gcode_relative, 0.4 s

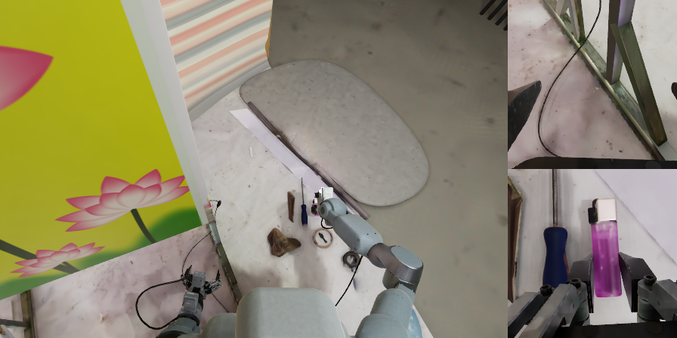R 594 -256 56, 36 1 -93, 3 -100 0, 22. L 290 219 224, 80 -10 -60, -14 -99 -2, 101. Camera 27 60 1549, 46 -1 -89, 1 -100 2

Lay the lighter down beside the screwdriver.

T1 G91 G1 X8.3 Y-1.8 Z-33.5 A0.2 B0.1 C-0.5 S0.0
